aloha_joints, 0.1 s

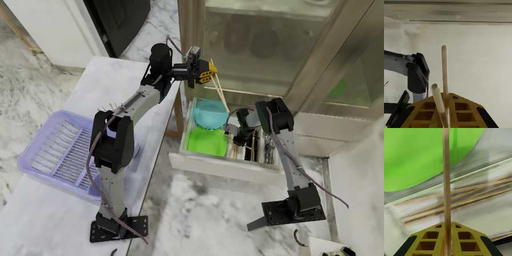R joints 7 168 94 -11 -7 -45, 416 -230 -287, 6 15 -99, 80 -59 -4, 3. L joints -25 125 100 24 70 -91, 430 -64 280, -9 -100 -1, 3 -1 100, 3. Camera -87 43 860, 47 -2 -88, -9 -100 -2
[-0.445, 2.180, 1.752, 0.418, 1.230, -1.591, 0.03, 0.129, 2.929, 1.637, -0.201, -0.129, -0.792, 0.03]

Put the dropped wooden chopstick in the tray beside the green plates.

[-0.445, 2.180, 1.752, 0.418, 1.230, -1.591, 0.00, 0.150, 2.854, 1.550, -0.139, -0.077, -0.521, 0.00]
